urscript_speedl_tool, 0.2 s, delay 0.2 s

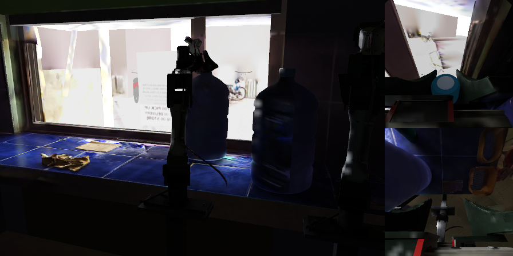R 556 148 1005, 16 87 46, 95 -1 -30, 87. L 95 24 1516, 74 -27 62, 63 -5 -77, 54. Camera 475, 0 22 98, 100 0 0

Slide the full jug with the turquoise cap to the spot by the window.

speedl(in_tool([0.000, 0.000, 0.000, 0.00, 0.00, 0.00]), a=5) # right
rq_move(0) # right
speedl(in_tool([0.007, 0.010, -0.007, 0.43, 0.00, 0.20]), a=5) # left
rq_move(215) # left
